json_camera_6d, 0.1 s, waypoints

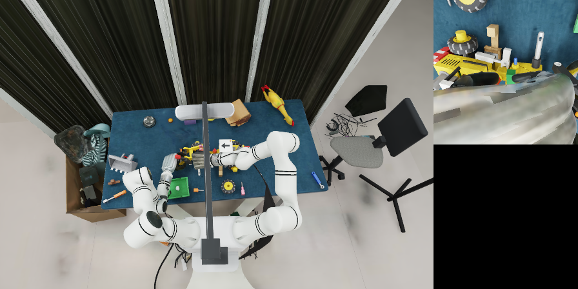R -52 87 1291, 23 18 95, -97 15 21, 18, tips -5 92 119, -20 110 146, -18 82 83, -33 77 73, -53 77 67. L -173 96 1412, 72 1 70, -26 -92 29, 8, tips -6 99 128, 14 107 156, 19 77 104, 39 77 99, 54 76 80. Camera 1356, 0 -45 -89
{"right": {"position": [-0.052, 0.087, 1.291], "rotation": [0.103, 0.972, -0.212, -0.967, 0.148, 0.208], "gripper": 0.018, "thumb": [-0.005, 0.092, 0.119], "index": [-0.020, 0.110, 0.146], "middle": [-0.018, 0.082, 0.083], "ring": [-0.033, 0.077, 0.073], "little": [-0.053, 0.077, 0.067]}, "left": {"position": [-0.173, 0.096, 1.412], "rotation": [-0.643, 0.390, 0.659, -0.265, -0.921, 0.287], "gripper": 0.008, "thumb": [-0.006, 0.099, 0.128], "index": [0.014, 0.107, 0.156], "middle": [0.019, 0.077, 0.104], "ring": [0.039, 0.077, 0.099], "little": [0.054, 0.076, 0.080]}}

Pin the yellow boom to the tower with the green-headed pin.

{"right": {"position": [-0.052, 0.088, 1.281], "rotation": [0.103, 0.972, -0.213, -0.967, 0.148, 0.207], "gripper": 0.025, "thumb": [-0.005, 0.093, 0.118], "index": [-0.020, 0.110, 0.146], "middle": [-0.018, 0.082, 0.083], "ring": [-0.033, 0.077, 0.073], "little": [-0.053, 0.077, 0.067]}, "left": {"position": [-0.172, 0.096, 1.412], "rotation": [-0.637, 0.395, 0.662, -0.277, -0.919, 0.282], "gripper": 0.000, "thumb": [-0.006, 0.098, 0.129], "index": [0.014, 0.106, 0.155], "middle": [0.019, 0.077, 0.104], "ring": [0.039, 0.077, 0.099], "little": [0.054, 0.076, 0.080]}}
